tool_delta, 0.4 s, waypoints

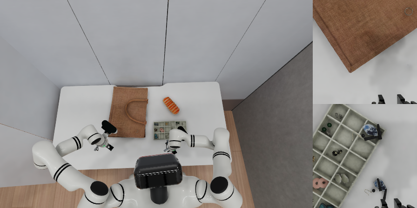R 91 1239 151, 0 100 0, 58 0 -82, 16. L -294 1197 165, 0 100 0, 80 0 -60, 27. Camera 1303, 0 94 35, 100 0 0

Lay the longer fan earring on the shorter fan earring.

R482500501500499523499 L500500500500500500499
